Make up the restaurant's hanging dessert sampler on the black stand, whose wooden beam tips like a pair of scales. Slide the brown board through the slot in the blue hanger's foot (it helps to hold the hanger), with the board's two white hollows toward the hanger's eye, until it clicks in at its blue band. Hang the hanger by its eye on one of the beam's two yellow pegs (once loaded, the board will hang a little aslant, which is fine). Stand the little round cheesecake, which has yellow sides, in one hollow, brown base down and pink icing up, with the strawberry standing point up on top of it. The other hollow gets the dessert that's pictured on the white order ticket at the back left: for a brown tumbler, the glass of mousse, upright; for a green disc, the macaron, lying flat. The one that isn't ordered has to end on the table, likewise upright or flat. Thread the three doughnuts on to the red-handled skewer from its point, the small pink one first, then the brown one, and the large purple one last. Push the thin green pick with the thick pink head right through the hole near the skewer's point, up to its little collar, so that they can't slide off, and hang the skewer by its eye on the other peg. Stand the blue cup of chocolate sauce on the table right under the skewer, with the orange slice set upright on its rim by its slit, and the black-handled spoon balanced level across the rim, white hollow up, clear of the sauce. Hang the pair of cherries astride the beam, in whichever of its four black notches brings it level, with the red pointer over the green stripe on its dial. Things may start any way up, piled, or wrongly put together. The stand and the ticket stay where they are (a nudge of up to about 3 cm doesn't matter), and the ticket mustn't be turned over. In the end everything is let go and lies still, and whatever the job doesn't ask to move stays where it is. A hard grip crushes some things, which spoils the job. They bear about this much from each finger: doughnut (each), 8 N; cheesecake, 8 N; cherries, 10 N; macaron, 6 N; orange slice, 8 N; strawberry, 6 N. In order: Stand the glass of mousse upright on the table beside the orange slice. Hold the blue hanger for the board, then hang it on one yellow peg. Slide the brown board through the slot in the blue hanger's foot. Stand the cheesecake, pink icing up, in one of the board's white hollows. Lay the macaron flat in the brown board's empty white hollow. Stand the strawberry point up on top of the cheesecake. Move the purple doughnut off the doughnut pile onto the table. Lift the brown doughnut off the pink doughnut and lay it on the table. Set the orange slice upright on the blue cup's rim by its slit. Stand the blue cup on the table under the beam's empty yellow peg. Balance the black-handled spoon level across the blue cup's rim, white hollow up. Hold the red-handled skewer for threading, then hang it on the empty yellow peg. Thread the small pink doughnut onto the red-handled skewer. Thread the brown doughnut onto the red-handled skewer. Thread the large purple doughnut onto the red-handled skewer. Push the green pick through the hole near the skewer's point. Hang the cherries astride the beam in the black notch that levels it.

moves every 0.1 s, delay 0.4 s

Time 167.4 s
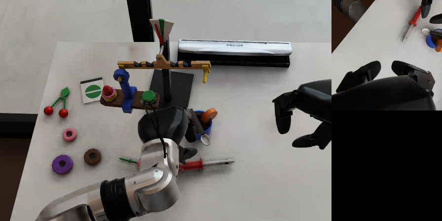C559 R542646326466591476443500582018e567603272 L499662331559581501501498600011e454635288

L501499500
L501498500
L502498499
L502498499
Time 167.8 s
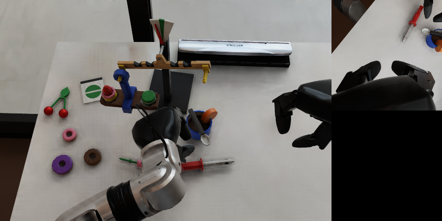C559 R542646326466591476443500582018e567603272 L497663332561579508488500599011e457637286

hold
hold
hold
hold
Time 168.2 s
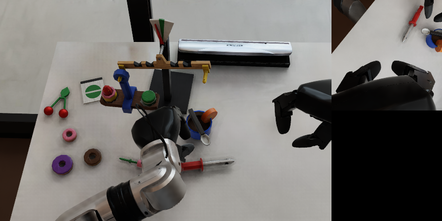C559 R542646326466591476443500582018e567603272 L497662333561579509487499599011e457637286

hold
L491500488500500500513
L484500478500501500513
L482499474500502499511
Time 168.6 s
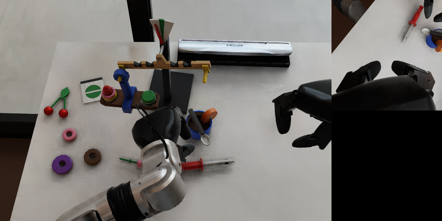C559 R542646326466591476443500582018e567603272 L498662333561579509488498599011e457637285

L491497482500502499508
L495503488501501499507
L496508492501500500506
L497507494501500500505
L500507499501500500505
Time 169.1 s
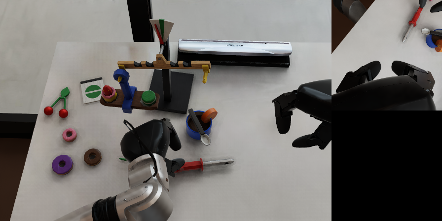C559 R542646326466591476443500582018e567603272 L492663326561579507489499599018e452640282

L501509501501500500505
L502511502500500501505
L501509503
L501509502
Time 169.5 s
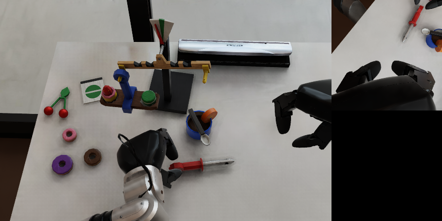C559 R542646326466591476443500582018e567603272 L491665322561579508489499599020e451642277

L501509501
L501509501e505505489
L501507501e505504490
L499503502
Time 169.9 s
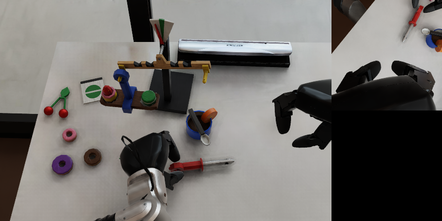C559 R542646326466591476443500582018e567603272 L492669322561579508489499599020e452643275

L499501502
hold
hold
hold
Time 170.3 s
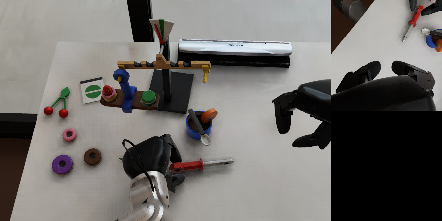C559 R542646326466591476443500582018e567603272 L493671322561579508489499599021e453644273

hold
hold
hold
L500500500500500499477
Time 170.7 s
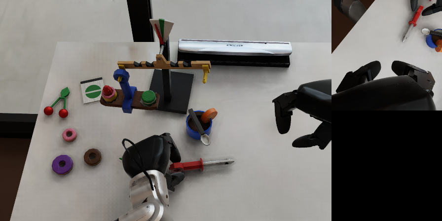C559 R542646326466591476443500582018e567603272 L493671323561579508489498599021e453644273

L500500500500500499477
L500500500500500500486
L500499500500500500495
L500499500500500500495
L500499500500500500495
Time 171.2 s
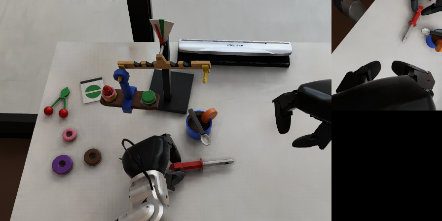C559 R542646326466591476443500582018e567603272 L493671323561579508489499599012e453645273

hold
hold
hold
hold
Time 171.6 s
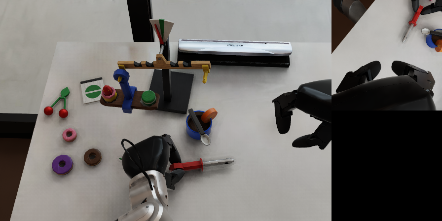C559 R542646326466591476443500582018e567603272 L492671323561579508489499599009e453644273

hold
R492497497499497507509 L501490506
R483493494497494514509 L502480512
R477491493496492520508 L498474510
R475490492496491521507 L493476503
R475490492496492521506 L488477495501503494495
R475489492496492522505 L486476491503508487495
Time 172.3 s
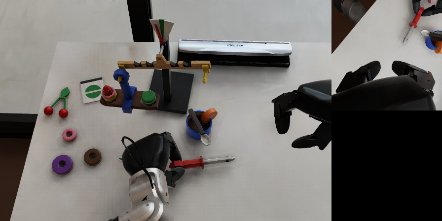C559 R540645325461588474441497581021e566604272 L493667325561579508489498599009e453643275

R475489492496492522505 L485475487505511482495
R475489491497491522500 L486473486506512480495e471509467
R475490491497491522500 L488474486506513480495e476508462
R474491491497491522500 L486474490508512481495
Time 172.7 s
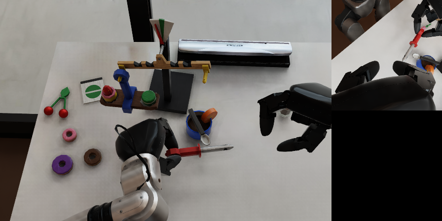C559 R533642323445577467436487576023e566607274 L490661325564577506492499600009e449641279

R474492491496494522500 L487476494509511482495
R473493491496495522500 L491480493507512481495
R472494490496496523500 L493482495507512481495
R470494490497496523500 L493484496507512481495
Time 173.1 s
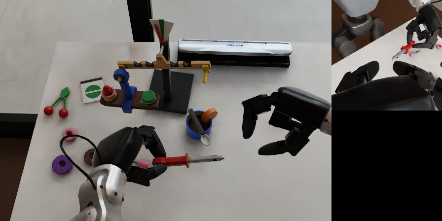C559 R522639320429556456434472570024e563613275 L484653319581559498506495600009e437643267

R470495490497497523500 L492486496507511481495
R470495490497497523500 L492486496506511480495
R470496489497497523500 L491486495506511480495
R470497489497497523500 L491487495505511481495
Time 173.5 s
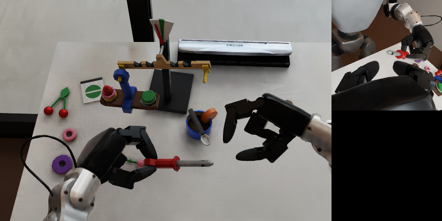C559 R514638317420536452440460569024e560619276 L481649316590543490517487598009e433643258

R470498489496497522500 L490487494505511481495
R470498488496496522500 L490487494505511480495
R471498488496496521500 L490487495505510480495
R474498489497496519500 L492488496505509482495
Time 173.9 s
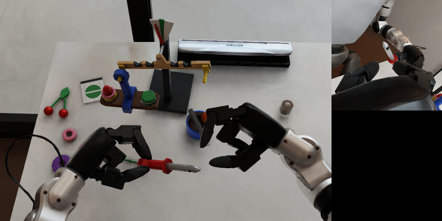C559 R504636315415511449451447570024e555627276 L479645314595524479527476593009e431643255

R480499490498497514500 L493490497504506486495
R488500492499497508500 L495491497504507485495
R494500493500497503500 L497491497504508483495
R495500494500497502500 L501491497505510481495
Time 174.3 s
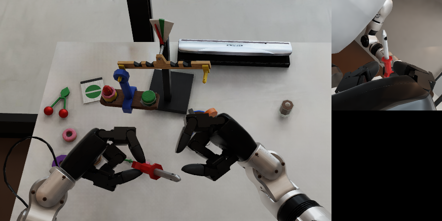C559 R494635312416486448465440572024e546635276 L478642312594505466534465587009e432643256

R495499494500497501500 L503493496504510481495
R495499494500497501500 L501496497502506486495
R495499494500497501500 L501498498501504489495
R496500495 L502497499502504491495
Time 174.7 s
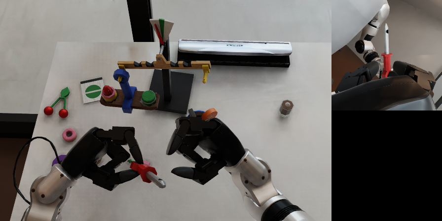C559 R491635311417478448471438573024e542638275 L478640311589492455537455581009e434644259

R497500497 L504497500502504490495
R498500498 L504498500502504490495
L502498500501502492495
L499499500500500495495
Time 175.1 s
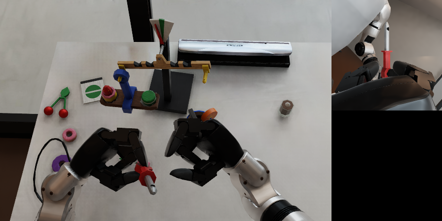C559 R491635310418478447470437572024e542638275 L480639310582481447537447576009e439645263

L497499500500499497495
L497498501500499497495
L497498501500499497495
L497498501
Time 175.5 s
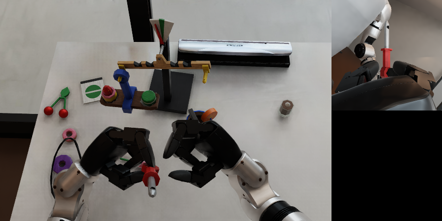C559 R490635310419477446470438572024e541638275 L482639310577475442537442573009e442645266

L498498501
hold
hold
hold
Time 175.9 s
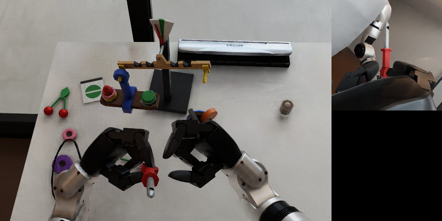C559 R490635310419477446470437572024e541638275 L482639309577474442536442573009e442645266

hold
R494497496
R489496493499500501500
R486496491
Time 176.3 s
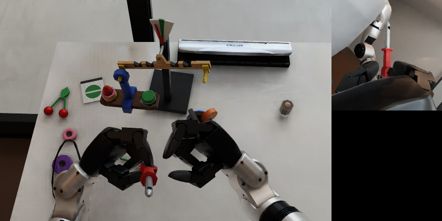C559 R490635310419477446470437572024e541638275 L482638310577473442534441573009e442645266

R488497493498500500500
R490497494
R492497495
R495499497
R495499497
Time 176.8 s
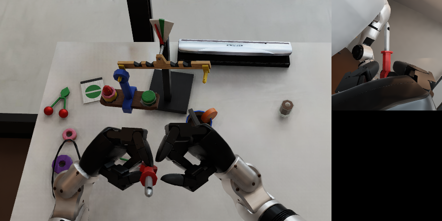C559 R487634308419476447471437573024e541638274 L482638310577473442534441573009e442645266

R494499497
R493498496
R495499496
R497500498
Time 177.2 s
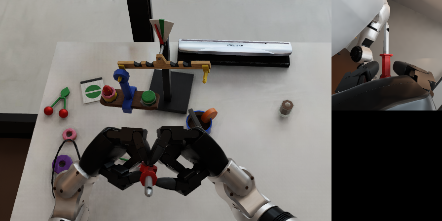C559 R484633306419475447471438573024e541639273 L482638310577473442534441573009e442645266

hold
hold
hold
hold
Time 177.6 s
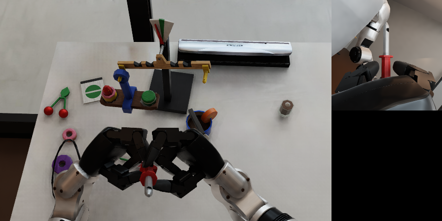C559 R482632305419476447471438573024e541639273 L482638310577473442534441573009e442645266

R500500500499500500474
R500500500499500500474
R500500500500500500485
R500500500500500500490
R500500500500500500490
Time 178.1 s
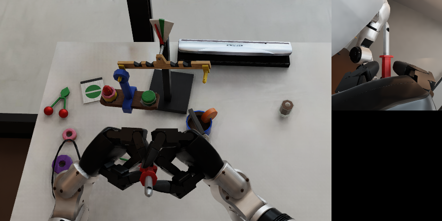C559 R482632305419476447471438573021e541639273 L482638310577473442534441573009e442645266

R500500500500500500490
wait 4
L500500500500500500518
L500500500500500500518
L500500500500500500511
L500500500500500500509
L500500500500500500507
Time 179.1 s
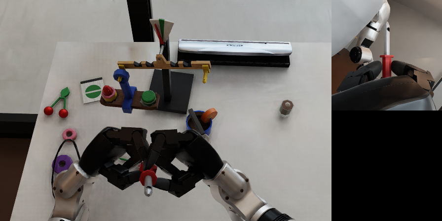C559 R482632305419476447470439573014e541639273 L481638310577473442534441573009e442645266

L500500500500500500506
L500500500500500500505
hold
hold
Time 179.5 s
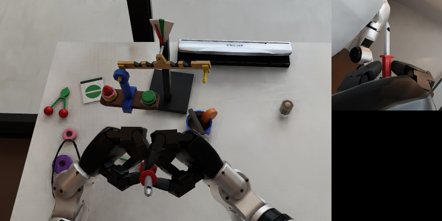C559 R482632305419476447470439573014e541639273 L481638310577473442534441573015e442645266

hold
R505494499498506495490 L491504507
R509489497496511490490 L482507514
R510487496496513487490 L476509518500498504500
R509486499497514488490 L475510515500496508500
R509493504497514488490 L477510513501494515500
R510500507496515487490 L479509512502493518500
